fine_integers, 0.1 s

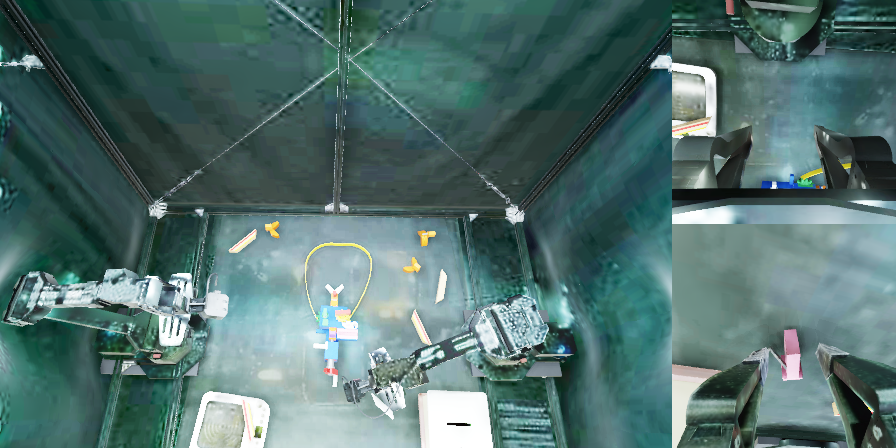R -105 -159 34, 6 -24 -97, 95 30 -2, 33. L 2 336 276, 1 -9 -100, 100 2 1, 51. Camera -226 20 1231, 44 -2 -90, 1 -100 2
-10492,-15934,3399,17316,23779,-2430,3316,221,33611,27621,21540,21875,-808,5138

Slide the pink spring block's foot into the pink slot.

-10496,-16109,2310,17247,23665,-2553,3284,214,33612,27625,21526,21883,-818,5216
